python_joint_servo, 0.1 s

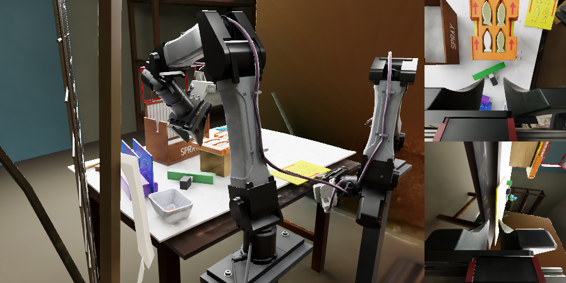R joints 106 128 50 -54 70 43, 100 -105 3, 97 3 -26, 26 1 97, 23. L joints -11 104 86 -59 41 71, 350 158 136, 5 -67 -74, -100 -7 0, 47. Camera -345 777 427, 68 -67 -31, -71 -71 -1
right.servo_j([1.843, 2.226, 0.871, -0.936, 1.219, 0.755])
right.gripper.move(0.023)
left.servo_j([-0.184, 1.811, 1.498, -1.037, 0.707, 1.231])
left.gripper.move(0.047)

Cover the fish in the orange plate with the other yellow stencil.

right.servo_j([1.834, 2.228, 0.871, -0.943, 1.217, 0.761])
right.gripper.move(0.022)
left.gripper.move(0.046)
